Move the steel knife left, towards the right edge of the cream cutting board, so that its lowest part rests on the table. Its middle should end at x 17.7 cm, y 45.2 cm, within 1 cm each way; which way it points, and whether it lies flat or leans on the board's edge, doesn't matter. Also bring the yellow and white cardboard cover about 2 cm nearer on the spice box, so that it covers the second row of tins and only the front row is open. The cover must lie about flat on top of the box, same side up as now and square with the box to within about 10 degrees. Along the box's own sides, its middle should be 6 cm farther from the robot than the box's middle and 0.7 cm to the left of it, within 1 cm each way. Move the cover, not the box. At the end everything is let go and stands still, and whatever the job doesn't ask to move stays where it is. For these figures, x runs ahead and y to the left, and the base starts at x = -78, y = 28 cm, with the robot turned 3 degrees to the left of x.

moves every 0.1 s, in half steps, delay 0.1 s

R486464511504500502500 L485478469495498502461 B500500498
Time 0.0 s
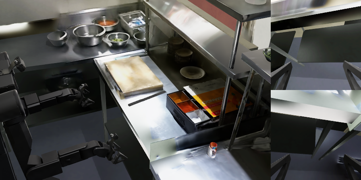C534 R483820558582552525539483409099e377798506 L424818688574549546543519412099e314798641

R470430522505498504500 L472452441492498503461
R467392533510498498500 L468426415490500498475
R462390540510498498500 L471420410491500496495
R459398541511498500500 L472416417492500494500
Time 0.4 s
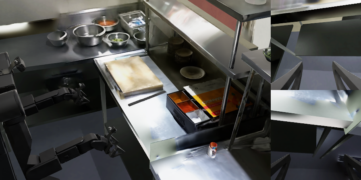C534 R478805561580554526538487409099e377799507 L417811676569558543544513411059e310800635

R463396538512498499500 L469420418491500496500
R463394538512496499500 L469422418492498499500
R465388543512496499500 L467422417490498498500
R465384543511496496500 L470420416489500495500
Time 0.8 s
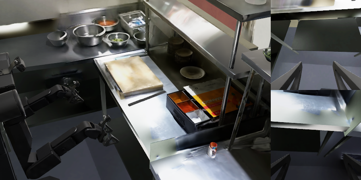C534 R471788566578556528538493408099e377799513 L411799660567563539545507411059e309801625

R464386545511496496500 L466422419491498496500
R464390541510496498500 L466424419491498496500
R465390539510498498500 L465424416488498497500e512502468
R478426525507498494500 L478448451494498495500e508502493
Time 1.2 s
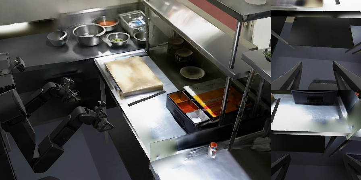C534 R464769573577556532539499408099e383799521 L403787644564569535548500412059e310802616

R490466517505496494500 L497470481501504492500
R497500503 L497492503
R497508501 L496496505
R496508500 L496496505
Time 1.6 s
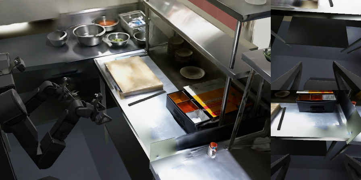C534 R463763574579551534540500408099e385798525 L403784641566567534547499412059e311802615

R496508500 L496496505
R497508501 L496496505
R497506501 L497498503
hold
hold
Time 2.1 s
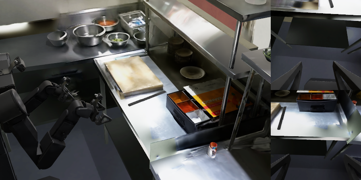C534 R463764575578552534540500408099e386798525 L403783641567566534547499412059e312802616

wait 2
B505499500
B510498500
B515498500
B519497500
B521497500
B521496500
B521496500
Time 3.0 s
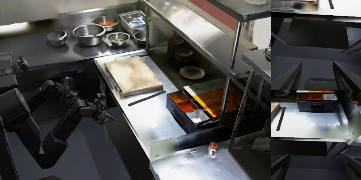C534 R467764576578552534540500408099e389798526 L407783643566566534547499412059e315802617

B520496500
B520496500
B520496500
B520496500
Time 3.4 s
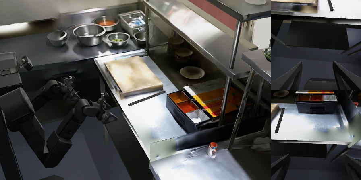C534 R472764578578552534540500408099e394798527 L412783644566566534547499412059e320802618

B521496500
B521497500
B521497500
B521497500
